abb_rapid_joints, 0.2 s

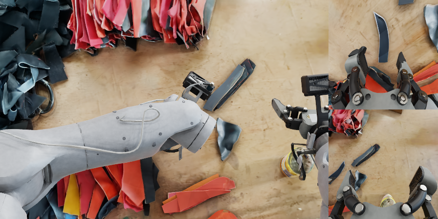R joints -88 -80 92 -125 -76 -3 63, 462 -237 205, 81 14 -57, 16 -99 -2, 121. L joints 16 -77 6 -80 18 40 -64, 420 24 60, 21 2 -98, -50 -86 -13, 61. Camera 191 50 1025, 27 1 -96, 4 -100 0
T_ROB_R: MoveAbsJ [-88.4,-80.1,92.5,-125.4,-76.5,-3.4,63.0], vmax, fine, tool0;
T_ROB_R: g_MoveTo 120.6;
T_ROB_L: MoveAbsJ [15.9,-76.9,5.6,-79.8,17.6,39.7,-64.4], vmax, fine, tool0;
T_ROB_L: g_MoveTo 61.4;

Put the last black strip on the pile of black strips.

T_ROB_L: MoveAbsJ [15.8,-77.0,5.4,-79.5,17.3,39.4,-64.7], vmax, fine, tool0;
T_ROB_L: g_MoveTo 61.8;
